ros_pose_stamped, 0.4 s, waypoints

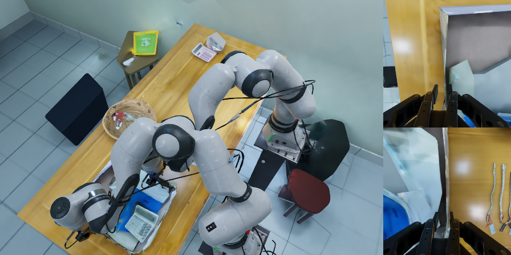R 392 232 78, 3 -11 -99, 0 -99 11, 28. L 500 566 56, 2 -2 -100, -2 -100 2, 27. Camera 3 560 1229, 29 -47 -83, -86 -51 -1
right_pose: {position: {x: 0.3917, y: 0.2318, z: 0.0784}, orientation: {x: 0.998, y: -0.001, z: 0.017, w: 0.053}}
right_gripper: {position: 0.0282}
left_pose: {position: {x: 0.5004, y: 0.5659, z: 0.0561}, orientation: {x: 1.000, y: -0.010, z: 0.010, w: 0.012}}
left_gripper: {position: 0.0274}

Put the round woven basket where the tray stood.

right_pose: {position: {x: 0.4502, y: 0.1418, z: 0.1279}, orientation: {x: 0.991, y: -0.103, z: 0.038, w: -0.070}}
right_gripper: {position: 0.0365}
left_pose: {position: {x: 0.4867, y: 0.5634, z: 0.0953}, orientation: {x: 1.000, y: 0.001, z: -0.002, w: 0.015}}
left_gripper: {position: 0.0275}
